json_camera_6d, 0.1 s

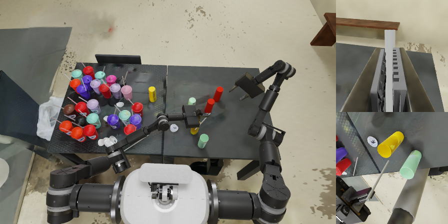R 411 -105 1218, -49 43 76, 79 58 17, 80. L 236 20 1245, 97 -4 23, 16 85 -50, 5. Camera 1413, 1 -50 -87
{"right": {"position": [0.411, -0.105, 1.218], "rotation": [0.366, -0.687, 0.628, 0.794, 0.582, 0.175], "gripper": 0.080}, "left": {"position": [0.236, 0.020, 1.245], "rotation": [0.173, -0.524, -0.834, 0.157, 0.850, -0.502], "gripper": 0.005}}

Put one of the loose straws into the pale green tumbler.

{"right": {"position": [0.411, -0.105, 1.218], "rotation": [0.366, -0.687, 0.627, 0.794, 0.582, 0.175], "gripper": 0.080}, "left": {"position": [0.240, 0.045, 1.199], "rotation": [0.019, -0.498, -0.867, 0.121, 0.862, -0.493], "gripper": 0.003}}
